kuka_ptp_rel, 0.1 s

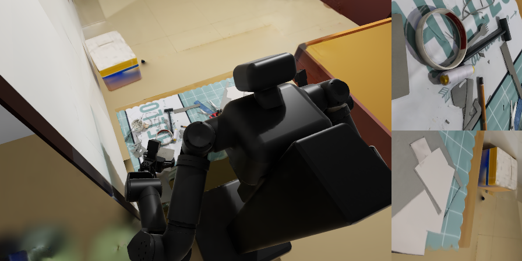R joints 54 -9 -41 -158 -22 47 31, 255 -325 149, 78 23 -58, 28 -96 -1, 107. L joints 70 32 32 -134 18 12 -34, 198 319 43, 59 -46 -67, -63 -78 -1, 107. Camera -285 345 1006, 49 -20 -85, -38 -93 0

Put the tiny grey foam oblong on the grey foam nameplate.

L: PTP_REL {A1 0.79, A2 2.41, A3 2.19, A4 -0.67, A5 -0.10, A6 0.75, A7 -2.65}
L: GRIP(65.9)
